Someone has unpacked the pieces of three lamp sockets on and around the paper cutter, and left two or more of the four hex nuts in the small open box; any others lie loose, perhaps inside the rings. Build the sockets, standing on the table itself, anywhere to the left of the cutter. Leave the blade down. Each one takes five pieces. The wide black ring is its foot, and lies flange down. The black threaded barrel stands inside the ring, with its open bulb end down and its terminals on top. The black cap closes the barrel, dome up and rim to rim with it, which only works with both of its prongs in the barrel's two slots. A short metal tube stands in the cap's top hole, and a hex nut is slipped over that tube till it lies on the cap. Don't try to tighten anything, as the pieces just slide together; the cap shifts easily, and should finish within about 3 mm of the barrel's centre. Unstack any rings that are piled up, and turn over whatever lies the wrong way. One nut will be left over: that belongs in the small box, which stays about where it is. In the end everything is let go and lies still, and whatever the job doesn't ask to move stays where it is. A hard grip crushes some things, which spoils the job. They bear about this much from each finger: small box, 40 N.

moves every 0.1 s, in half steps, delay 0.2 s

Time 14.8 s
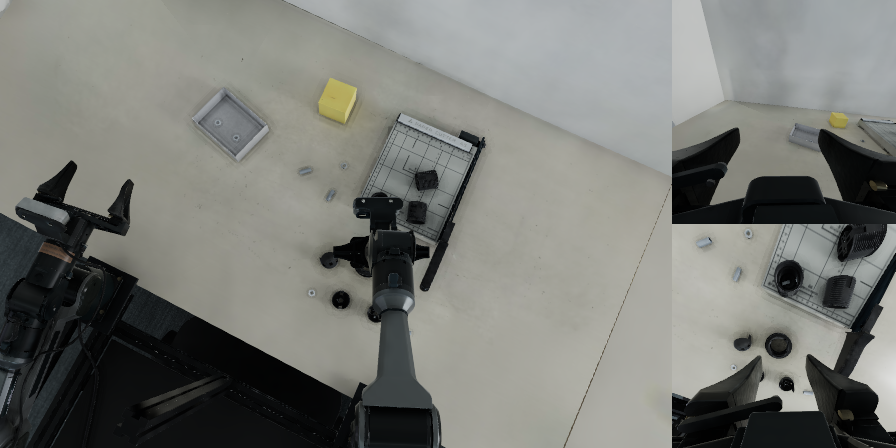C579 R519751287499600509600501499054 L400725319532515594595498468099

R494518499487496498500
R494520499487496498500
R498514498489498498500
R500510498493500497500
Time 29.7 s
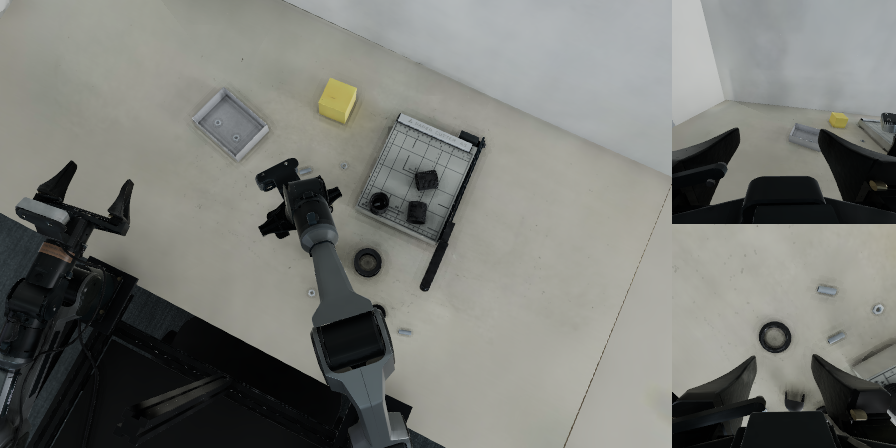C579 R485763306486599508588508547068 L400725319532515594595498468099

R549486480516502511500
R556488471518506509500
R568490461520508508500
R557490471516508507500
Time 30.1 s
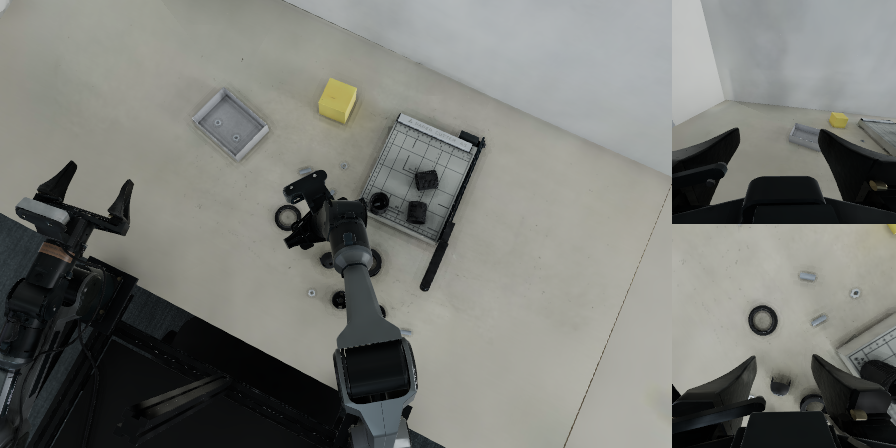C579 R494760301479597516587511548068 L400725319532515594595498468099

R555494469517510505500
R558496460518512501500
R562498453518512501500
R552498464516510499500
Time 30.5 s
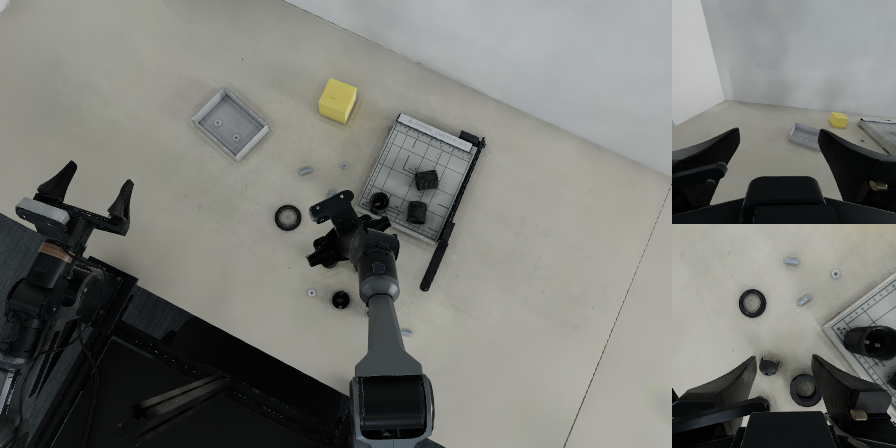C579 R504760294477594525589509545068 L400725319532515594595498468099

R545500469514510497500
R537500472511510496500
R536502475511508496500
R530502478509508496500
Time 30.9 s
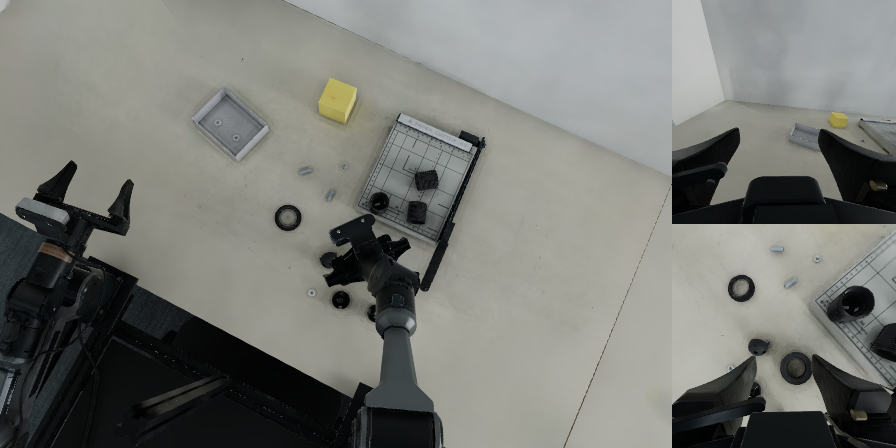C579 R511760287480592533591505542068 L400725319532515594595498468099

R525500483507506497500
R520500488506506499500
R518500488506506499500
R518500488506506499500
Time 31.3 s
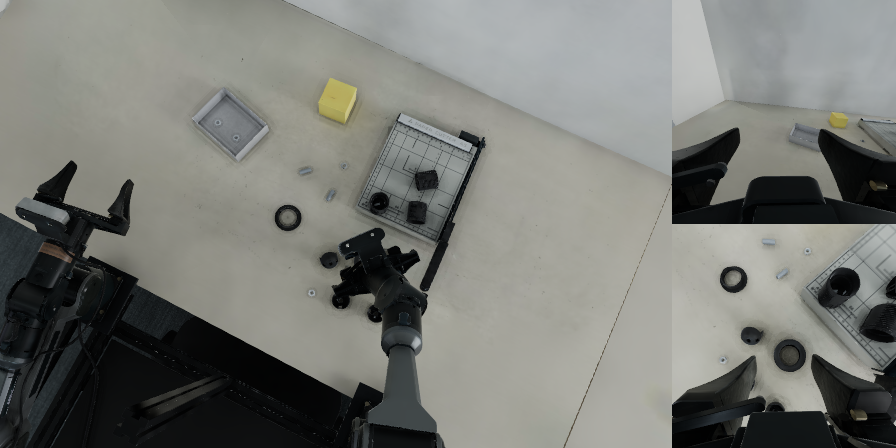C579 R515760284482591536592502540068 L400725319532515594595498468099

R518500488506506497500
R518500488506506497500
R513500493504506499500
R509500496
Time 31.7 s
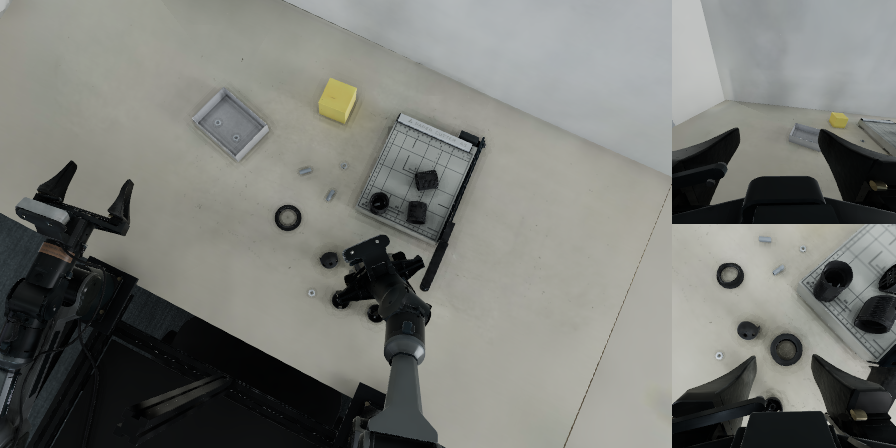C579 R517760281484591539592500539068 L400725319532515594595498468099

R506500501
R506500499
R506500499
R506500499
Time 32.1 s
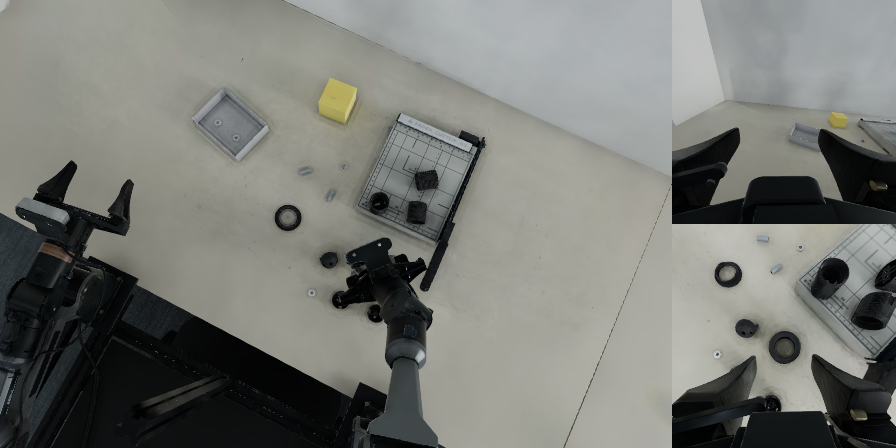C579 R518760281484590540592500538068 L400725319532515594595498468099

R504500501
hold
hold
hold
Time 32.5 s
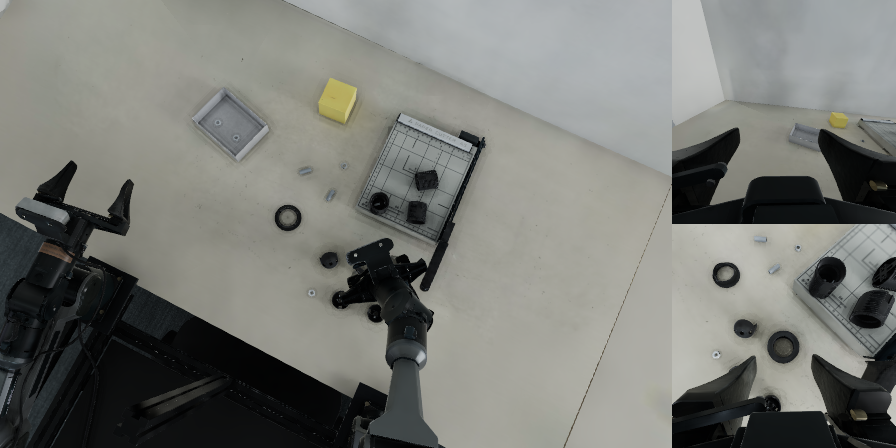C579 R518760281484590540593500537068 L400725319532515594595498468099

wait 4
R498508511504498497500
R498518521505496495500
R494530523
R489538518
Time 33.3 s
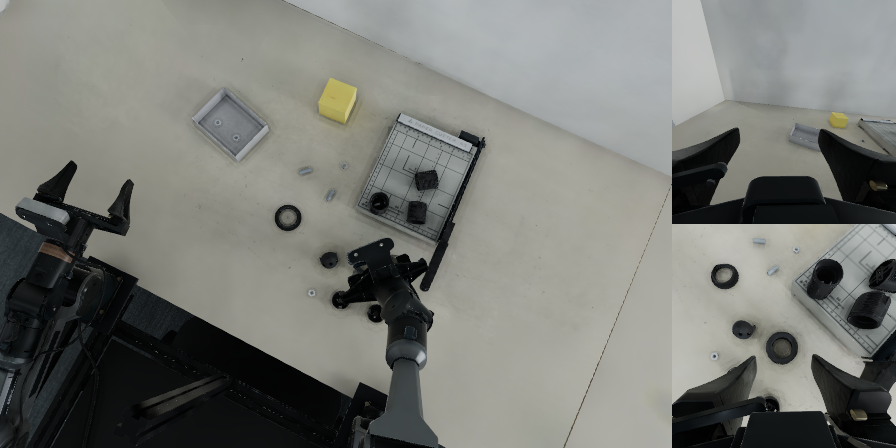C579 R519761283486589543593498537068 L400725319532515594595498468099

R488536512
R489530508496498501500
R491526506
R493524505
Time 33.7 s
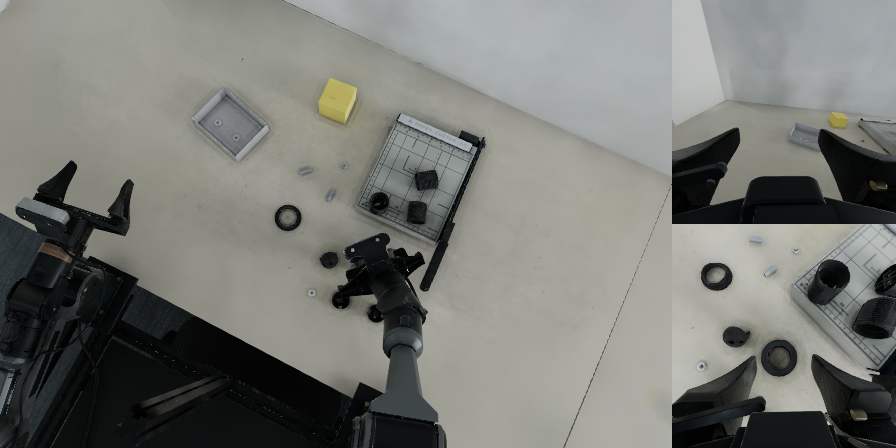C579 R517765286486589543593497538068 L400725319532515594595498468099

R493522507
R493516507
R493516503496500503500
R490518500495500505500
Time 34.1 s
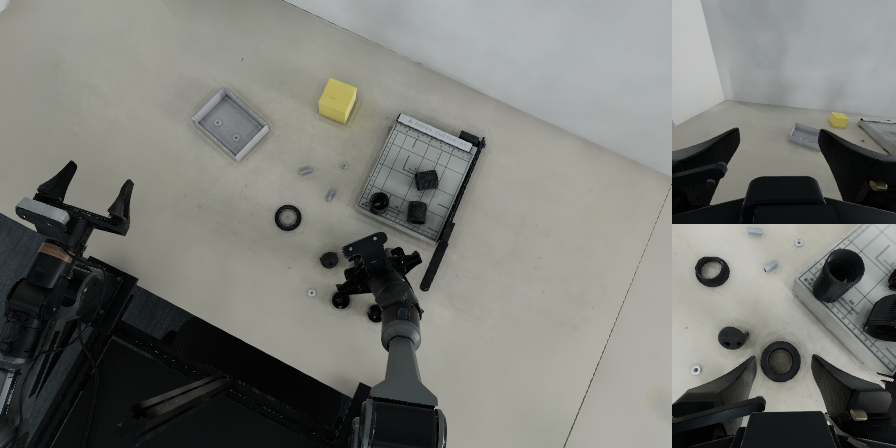C579 R517768286486590542593497538068 L400725319532515594595498468099

R490514500
R492508502
R492506502
R492504502
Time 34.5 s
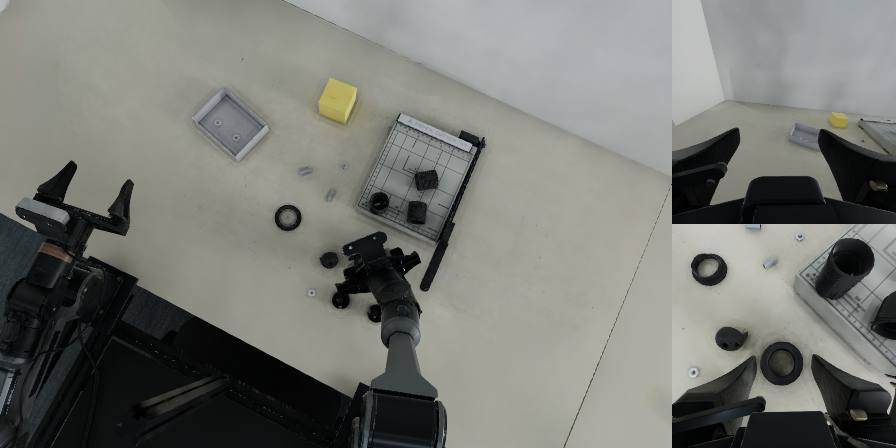C579 R517770286485590541593499537068 L400725319532515594595498468099

R492504502
R494504501
R494504501
R496502501
hold
